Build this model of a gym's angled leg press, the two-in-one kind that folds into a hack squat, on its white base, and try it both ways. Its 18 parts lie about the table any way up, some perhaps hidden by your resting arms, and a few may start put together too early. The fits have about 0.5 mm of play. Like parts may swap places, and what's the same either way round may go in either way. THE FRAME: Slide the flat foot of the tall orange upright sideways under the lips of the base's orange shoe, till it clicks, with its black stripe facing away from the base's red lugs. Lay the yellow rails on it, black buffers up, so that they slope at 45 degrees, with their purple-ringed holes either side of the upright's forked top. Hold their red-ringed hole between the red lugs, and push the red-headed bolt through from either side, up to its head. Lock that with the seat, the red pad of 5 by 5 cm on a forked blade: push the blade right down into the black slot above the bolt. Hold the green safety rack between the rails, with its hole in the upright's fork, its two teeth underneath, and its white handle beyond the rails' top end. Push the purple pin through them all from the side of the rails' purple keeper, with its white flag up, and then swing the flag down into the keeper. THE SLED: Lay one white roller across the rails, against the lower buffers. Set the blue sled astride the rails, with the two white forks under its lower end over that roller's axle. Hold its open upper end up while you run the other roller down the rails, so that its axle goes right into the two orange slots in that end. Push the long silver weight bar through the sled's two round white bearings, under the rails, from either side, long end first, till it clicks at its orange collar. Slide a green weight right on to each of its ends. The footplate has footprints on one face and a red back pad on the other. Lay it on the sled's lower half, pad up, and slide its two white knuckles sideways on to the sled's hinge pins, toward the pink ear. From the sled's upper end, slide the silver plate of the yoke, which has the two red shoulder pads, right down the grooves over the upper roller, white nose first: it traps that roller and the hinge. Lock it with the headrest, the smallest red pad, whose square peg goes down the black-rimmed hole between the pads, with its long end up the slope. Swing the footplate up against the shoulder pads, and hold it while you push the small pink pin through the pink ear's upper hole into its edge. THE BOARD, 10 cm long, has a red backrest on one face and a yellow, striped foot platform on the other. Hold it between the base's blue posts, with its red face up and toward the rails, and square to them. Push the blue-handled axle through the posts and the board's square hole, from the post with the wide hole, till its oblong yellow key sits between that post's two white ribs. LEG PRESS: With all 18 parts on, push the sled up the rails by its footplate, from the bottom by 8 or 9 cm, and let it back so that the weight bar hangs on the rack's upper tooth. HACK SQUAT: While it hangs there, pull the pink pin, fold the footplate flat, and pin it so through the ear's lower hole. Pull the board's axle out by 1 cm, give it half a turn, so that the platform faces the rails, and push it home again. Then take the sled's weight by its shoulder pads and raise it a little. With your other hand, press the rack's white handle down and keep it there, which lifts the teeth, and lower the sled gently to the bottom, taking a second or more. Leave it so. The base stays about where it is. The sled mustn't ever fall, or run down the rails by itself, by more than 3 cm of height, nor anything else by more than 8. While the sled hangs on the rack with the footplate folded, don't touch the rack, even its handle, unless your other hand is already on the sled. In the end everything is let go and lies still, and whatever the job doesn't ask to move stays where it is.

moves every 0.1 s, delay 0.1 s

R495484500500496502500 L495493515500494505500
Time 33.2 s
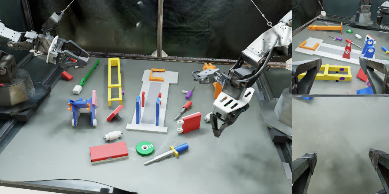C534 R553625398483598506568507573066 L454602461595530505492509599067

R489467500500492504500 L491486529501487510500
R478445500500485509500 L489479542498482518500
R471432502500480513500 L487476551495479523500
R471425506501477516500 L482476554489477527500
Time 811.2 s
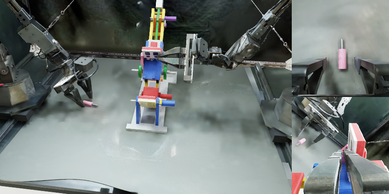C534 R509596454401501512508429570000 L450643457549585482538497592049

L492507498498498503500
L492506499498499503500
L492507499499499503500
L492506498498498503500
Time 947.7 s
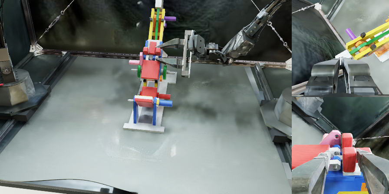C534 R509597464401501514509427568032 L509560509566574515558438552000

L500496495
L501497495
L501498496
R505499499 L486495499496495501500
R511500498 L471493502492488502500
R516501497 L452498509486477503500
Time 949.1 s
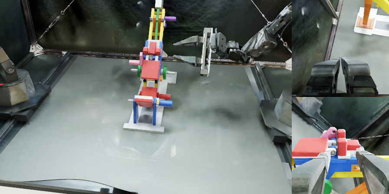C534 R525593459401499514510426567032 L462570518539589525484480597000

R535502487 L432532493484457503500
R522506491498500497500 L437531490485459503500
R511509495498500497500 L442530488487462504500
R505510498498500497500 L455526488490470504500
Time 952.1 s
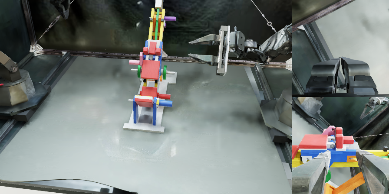C534 R535590456401498514510426566032 L427584512516596522418501557000

R502510498497500498500 L500502500
R502510498497500497500
R502510498497500497500
R502510498497500497500
R502509498498500498500
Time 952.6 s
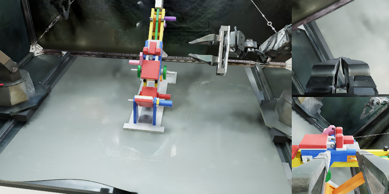C534 R535590456401499514510426566032 L427585512515596521418501557000

R502509498
R502510498498500498500
R502509498498500498500
R502510498498500498500
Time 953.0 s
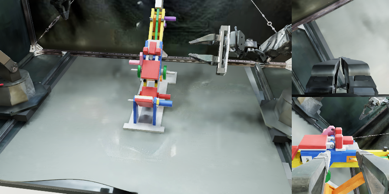C534 R535590456401498514511426566032 L427585513515597521418500557000

R502510498497500498500
R502511498497500497500 L500500500500500500540
R502511498497500497500 L500500500500500500540
R502511498498500497500 L500500500500500500540
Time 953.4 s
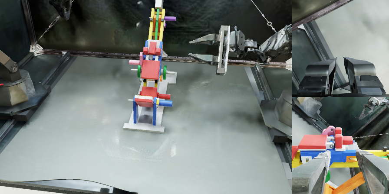C534 R535590456401498514511426566032 L427585513515597521418500557020

R502510498498500498500 L500500500500500500536
R502510498497500498500 L500500500500500500523
R502510498497500497500 L500500500500500500509
R502510498497500497500
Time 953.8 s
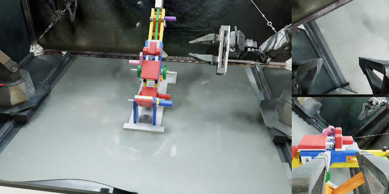C534 R535590456401498514511426566032 L427585513515597521418500557065

R502510498497500497500
R502510497498499498500
R502510497498499498535
R502510498497500498535
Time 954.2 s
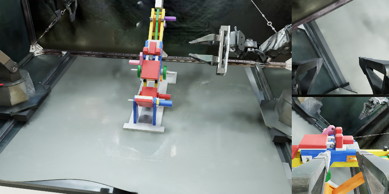C534 R535590456401498514510426566038 L427585513515597521418500557066

R502510498497500498522
R502510498498500497500
R502510498498500497500
R502510498498500497500
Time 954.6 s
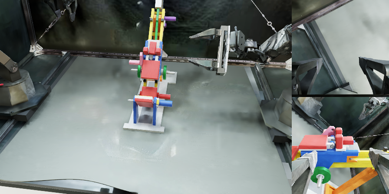C534 R535590456401498514510426566066 L427585513515597521418500557066

R502510498497500498500
R502510498497500498500
R502510498497500498500
R502510499498500498500
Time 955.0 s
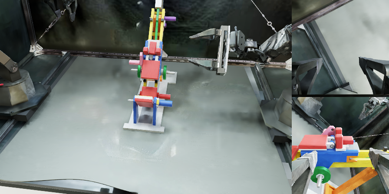C534 R535590456401498514510426566066 L427585513515597521418500557066

R502510498498500498500
R502510498498500497500
R502511498497500497500
R502510499497500497500
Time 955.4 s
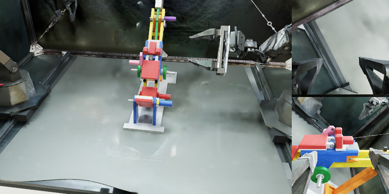C534 R535590456401498514510426566066 L427585513515597521418500557066

R502510498497500498500
R502510498498500498500
R502509498498500498500
R502510499498500497500
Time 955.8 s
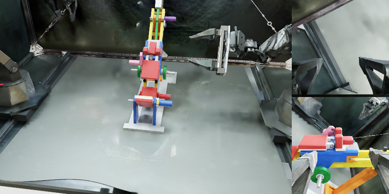C534 R535590456401498514511426566066 L427585513515597521418500557066

R502510498497500497500
R502510498497500498500
R502510498497500498500
R502510499498500498500
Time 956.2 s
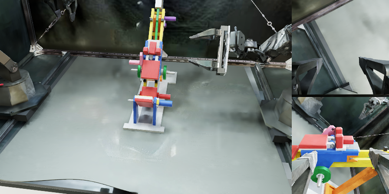C534 R535590456401498514510426566066 L427585513515597521418500557066

R502510498498500498500
R502510498498500498500
R502510498498500497500
R502511498497500497500
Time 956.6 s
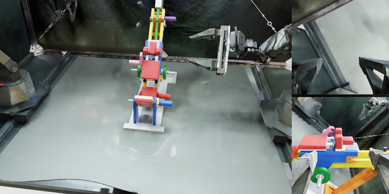C534 R535590456401498514511426566066 L427585513515597521418500557066

R502511498497500497500
R502510498497500498500
R502510498497500498500
R502509498497500498500
R502510498497500497500
R502510498498500497500
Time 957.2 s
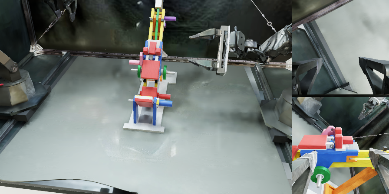C534 R535590456401498514511426566066 L427585513515597521418500557066

R502510498498500497500
R502509498498500498500
R502509497498499498500
R502509497497499498500
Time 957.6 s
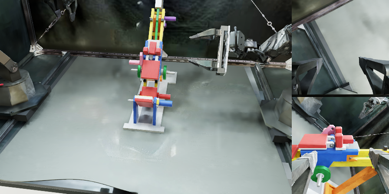C534 R535590456401499514510426566066 L427585513515597521418500557066

R502509498498500498500
R502509498497500498500
R502509498497500498500
R502510498498500498500
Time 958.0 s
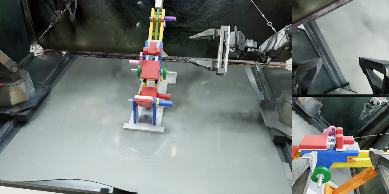C534 R535590456401498513510426566066 L427585513515597521418500557066

R502510498498500498500
R502510499498500498500
R502510499497500497500
R502510498497500497500
R502510499498500497500
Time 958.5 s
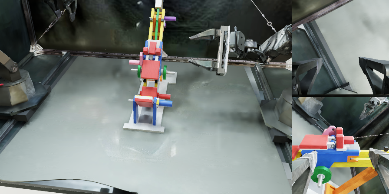C534 R535590456401499513510426566066 L427585513515597521418500557066

done
